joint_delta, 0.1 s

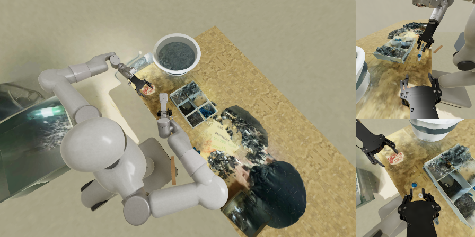R joints 101 21 -103 -114 124 29 -37, 345 141 72, 31 56 -77, 87 -50 -1, 31. L joints -86 96 108 -94 -66 -16 -69, 325 317 70, 27 -87 -40, -95 -30 0, 70. Camera 212 -193 1046, 17 24 -96, 82 -57 0

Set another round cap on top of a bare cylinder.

R485659512417426557561501 L500500500500500500500501
